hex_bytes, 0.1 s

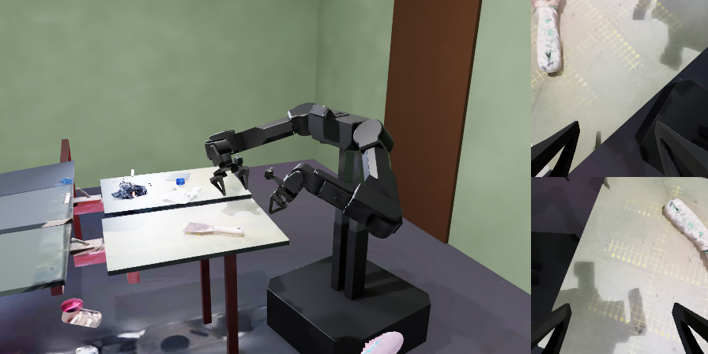R -117 699 1775, 34 83 -44, -78 -1 -62, 99. L 36 717 1649, -52 83 20, 36 0 93, 74. Base. Camera 794, 0 34 94, 100 0 0

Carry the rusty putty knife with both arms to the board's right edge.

80080080080080080001A80080080080080080040B8357DD80C
